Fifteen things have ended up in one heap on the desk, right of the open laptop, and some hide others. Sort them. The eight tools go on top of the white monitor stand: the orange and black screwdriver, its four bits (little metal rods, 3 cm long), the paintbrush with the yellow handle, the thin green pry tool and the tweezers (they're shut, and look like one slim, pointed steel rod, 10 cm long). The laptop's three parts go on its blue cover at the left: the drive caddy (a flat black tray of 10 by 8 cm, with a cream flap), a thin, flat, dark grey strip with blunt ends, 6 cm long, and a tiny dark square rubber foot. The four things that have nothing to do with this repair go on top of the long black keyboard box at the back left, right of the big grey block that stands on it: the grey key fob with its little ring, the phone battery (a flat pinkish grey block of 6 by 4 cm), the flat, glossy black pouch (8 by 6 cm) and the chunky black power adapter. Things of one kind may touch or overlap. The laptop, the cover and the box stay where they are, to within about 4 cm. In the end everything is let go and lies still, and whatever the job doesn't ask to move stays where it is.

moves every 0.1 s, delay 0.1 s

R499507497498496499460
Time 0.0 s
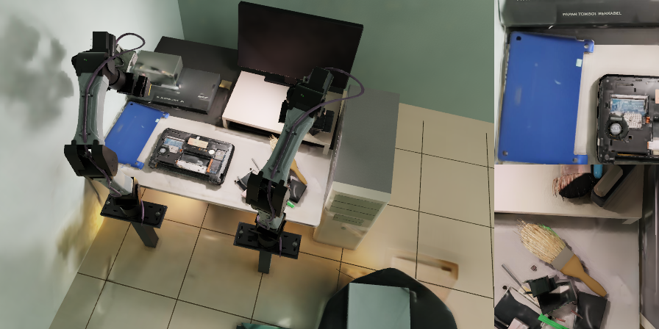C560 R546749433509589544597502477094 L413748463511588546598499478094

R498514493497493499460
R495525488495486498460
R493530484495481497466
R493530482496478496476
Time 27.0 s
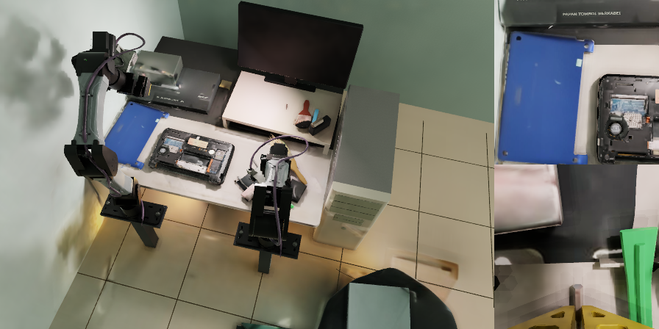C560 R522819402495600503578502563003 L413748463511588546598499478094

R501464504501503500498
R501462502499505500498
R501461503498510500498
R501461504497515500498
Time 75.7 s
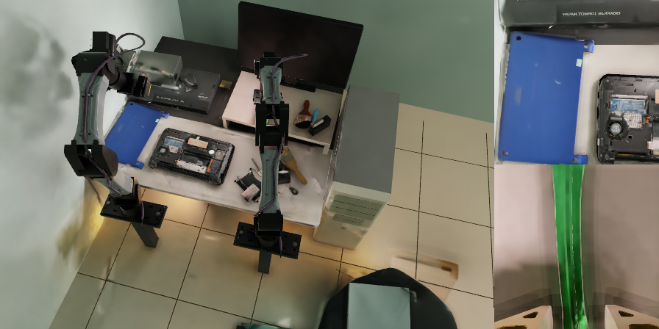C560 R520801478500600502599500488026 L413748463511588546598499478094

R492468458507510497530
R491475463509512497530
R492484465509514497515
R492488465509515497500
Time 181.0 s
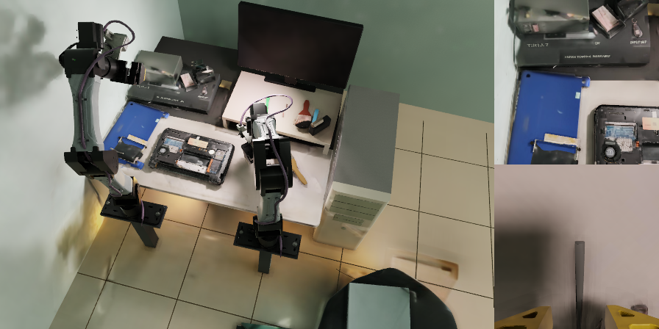C560 R510812438492599511587501550026 L413730464516578560597498477094

R502502496
R502502497
R501502497
R501502497
R501502497
R501502497
R501504496
R501507496499501500500
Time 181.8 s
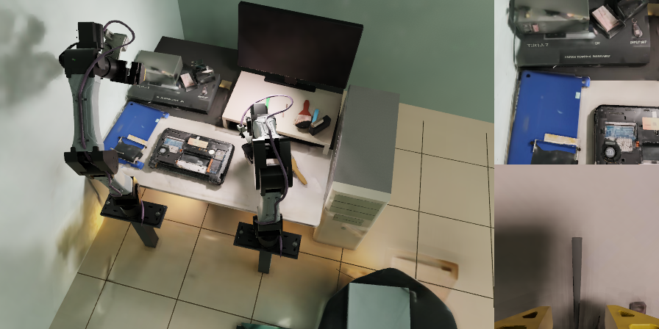C560 R511812438493599511587501550026 L413730464516578560597498477094

R501508497
R501508500
R501508503
R501507503502502500500
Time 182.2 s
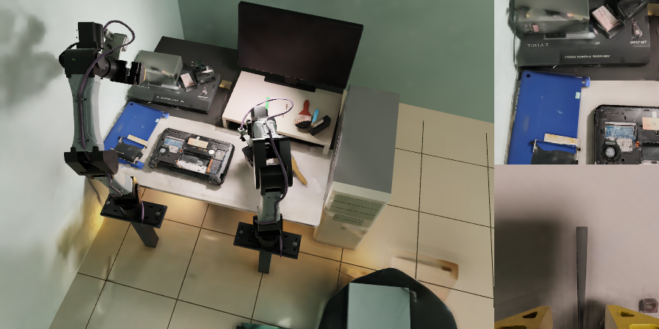C560 R511815436493599508587502549026 L413730464516578560597498477094

R500507504
R500508504502502500500
R500507504
R500508504
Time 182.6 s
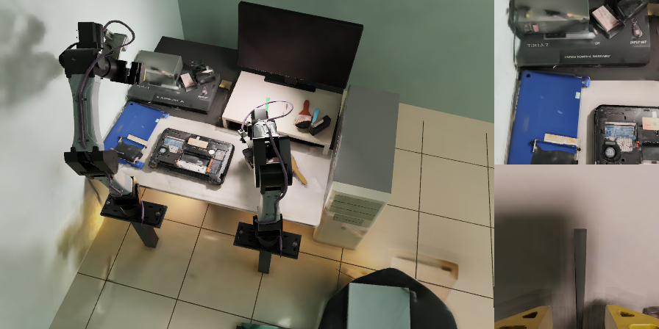C560 R512817435493599508587502549026 L413730464516578560597498477094

R500508504
R500507504503502500500
R500507504
R500507505
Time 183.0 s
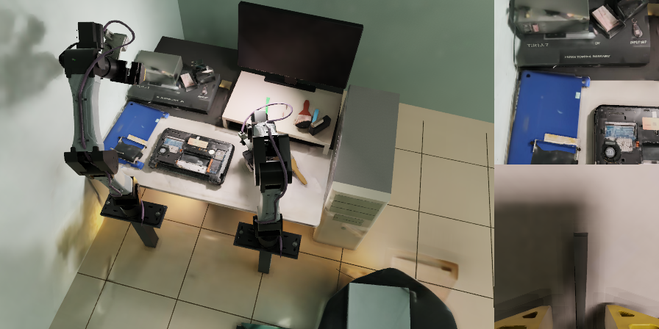C560 R512820435494599508587502549026 L413730464516578560597498477094

R499507506
R499508505
R500500500500500500500
hold
R500499500
R500498500
hold
R500498500500500500474
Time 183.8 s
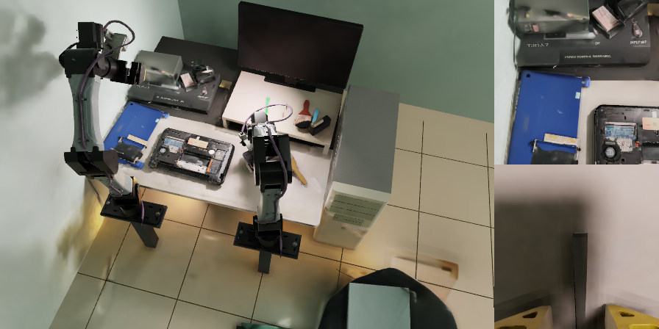C560 R512821435494599508587501549026 L413730464516578560597498477094

R500498500500500500474
R499498501500500500490
R499498501
R499498501
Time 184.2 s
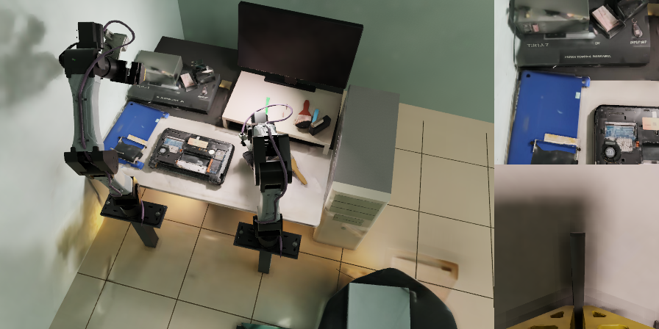C560 R512821435494600508587501549004 L413730464516578560597498477094

R499498502
R499492502
R499486502
R499475503
R499466505
R500456509504502500497
R501452510504504500497
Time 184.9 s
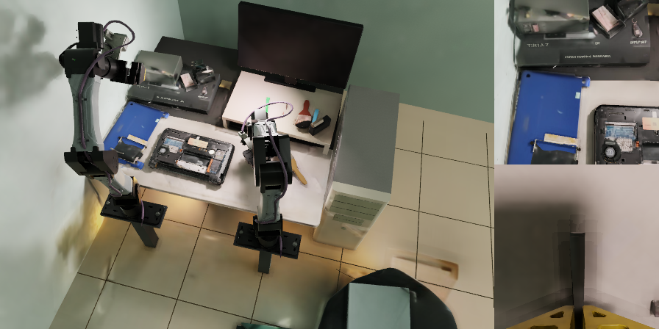C560 R512816434494600505587502549004 L413730464516578560597498477094

R503452513503508500497
R504455514501512500497
R506457515500515500497
R507460516500517500497
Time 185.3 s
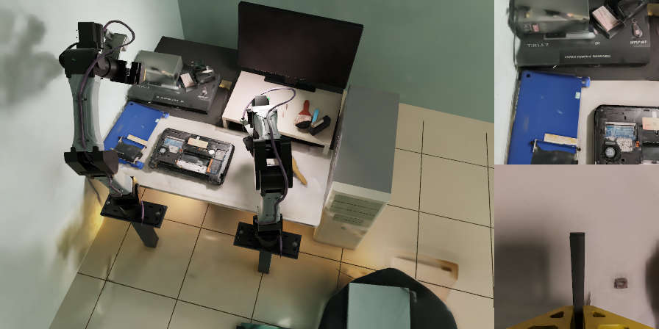C560 R513803440495599509590501544004 L413730464516578560597498477094

R506469513498516500497
R505477509497515500497
R503486503498511500497
R502491500499507500497
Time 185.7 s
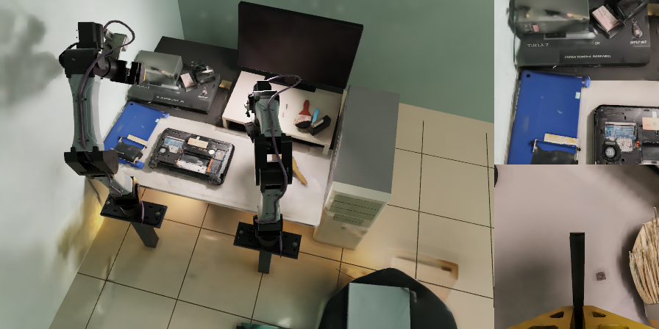C560 R514794445496599510595501531004 L413730464516578560597498477094

R501494500500505500497
R501494502501503500497
R501494504502503500497
R501494505
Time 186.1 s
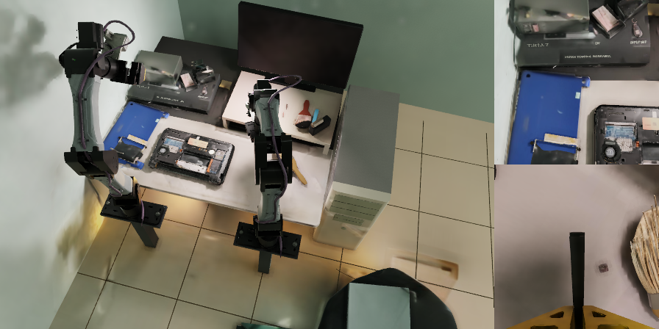C560 R514794444496600507596501528004 L413730464516578560597498477094

R501494505
R501494505
R500494505
R500494504
R500495503
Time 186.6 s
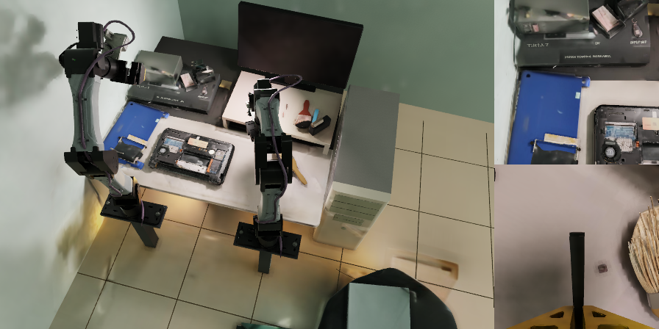C560 R514793444496600508596501527004 L413730464516578560597498477094

R500497502
R500497502
R500497502
R500496502
R500497502
R500497502
R500497502
R500497502
R500497502
R500497502
R500497502
R500497502
R500498501
hold
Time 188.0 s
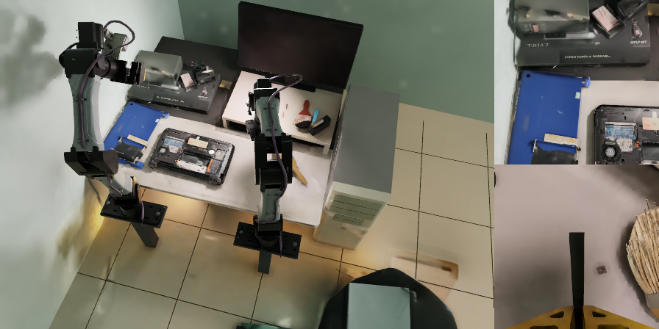C560 R514793445496600509596501526004 L413730464516578560597498477094

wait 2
R503499508500502500497
R506499516500504500497
R511499528500508500497
R514503535499511500497
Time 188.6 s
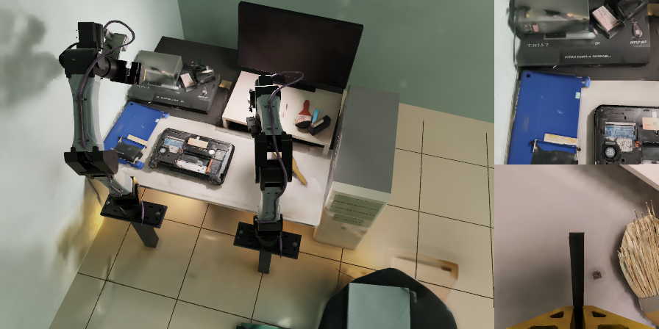C560 R516791448497599511597501524004 L413730464516578560597498477094

R515505537499513500497
R515505537499514500497
R515505537499514500497
R515504537498514500497
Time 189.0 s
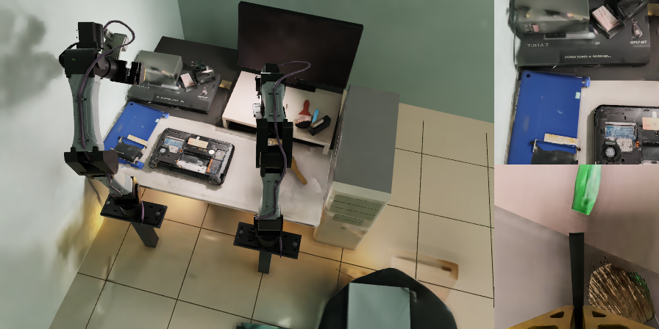C560 R521791461498599512599501511004 L413730464516578560597498477094

R515507537498514500497
R515509536498513500497
R512514531497511500497
R510517526497509501497
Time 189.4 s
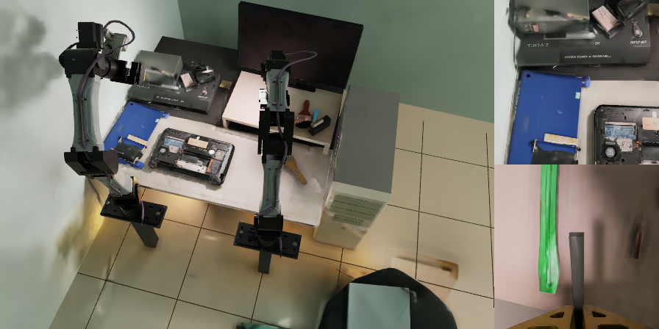C560 R526791476500599515600501497004 L413730464516578560597498477094

R507519520496507501497
R504520514496505500497
R502519511497503500497
R501518507497501500497
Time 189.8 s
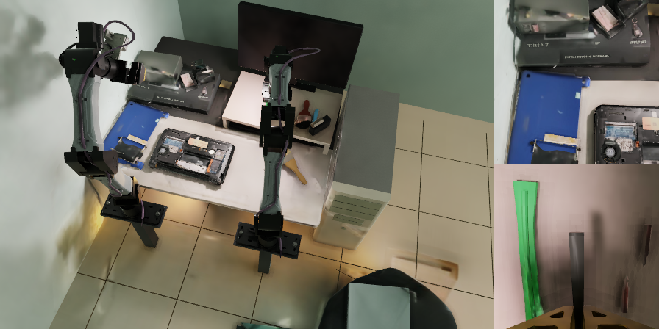C560 R528795483500599514600501490004 L413730464516578560597498477094

R500517506
R500514505
R500515504
R500515504
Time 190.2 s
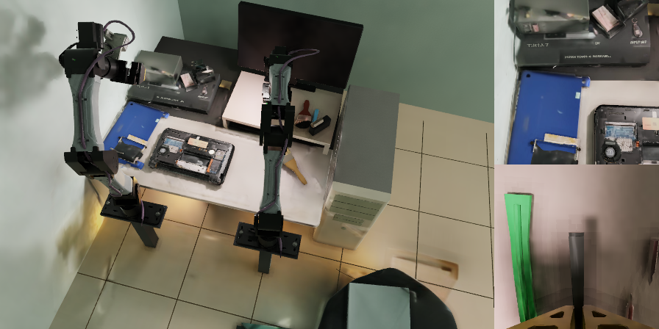C560 R528798485500599512599501489004 L413730464516578560597498477094

R500517504
R500518504
R500518503
R500518501
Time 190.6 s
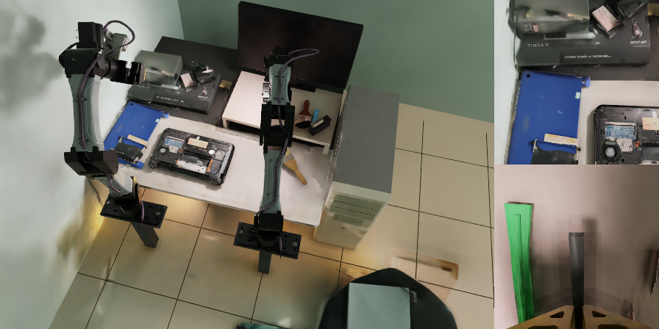C560 R528798486501599514599501489004 L413730464516578560597498477094

R500518499497500500497
R500517498497500500497
R500516498497500500497
R500515498497500500497
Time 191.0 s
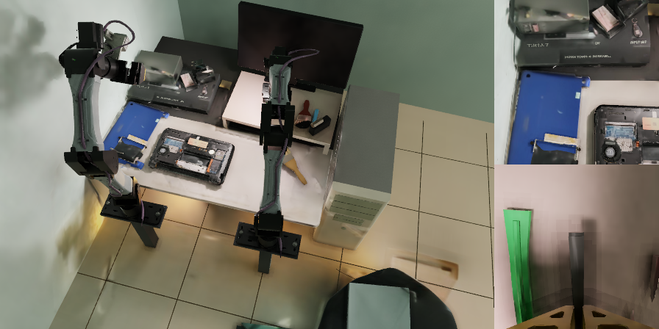C560 R528799486501599514599501489004 L413730464516578560597498477094

R500515498
R500515498
R500515498497500500497
R500514498497500500497
R500514498497500500497
R500514498
R500514498
R500514498497500500497
R500513498
R500510498
R500505499
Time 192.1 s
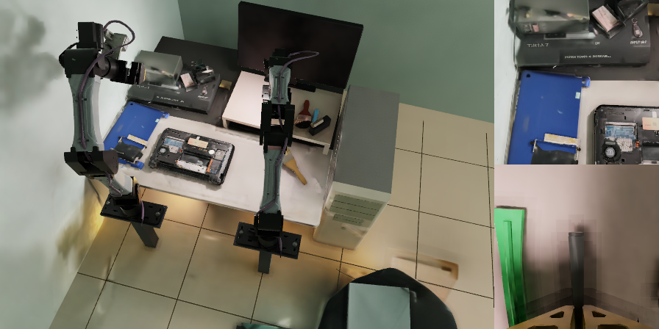C560 R528802486500599512599501489004 L413730464516578560597498477094

hold
hold
R500500501500500500514
R500500501500500500514
R500500501500500500511
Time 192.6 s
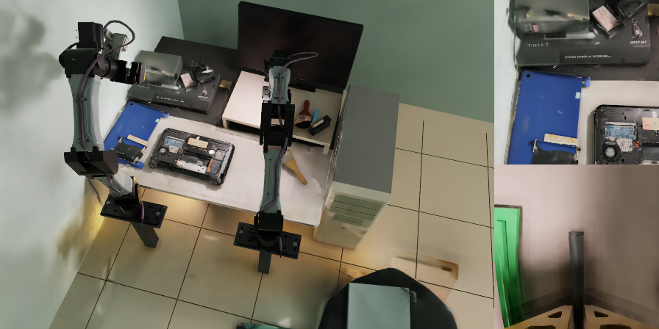C560 R528803486500599511599501489011 L413730464516578560597498477094

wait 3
R500492499
R500484497
R500475486501499500500
R500469476502497501500
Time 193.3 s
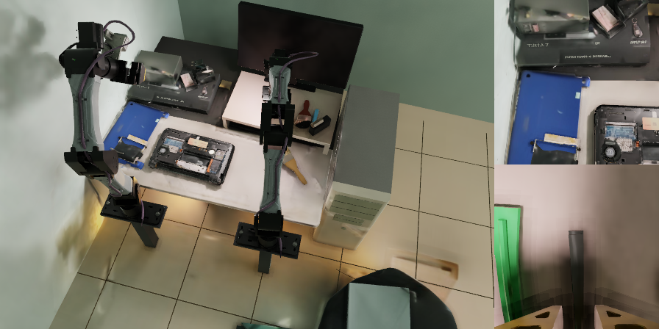C560 R528802486500599511599501489016 L413730464516578560597498477094

R502468464504492502500
R505462459508487503500
R508463461514482504540
R508470465517478506540
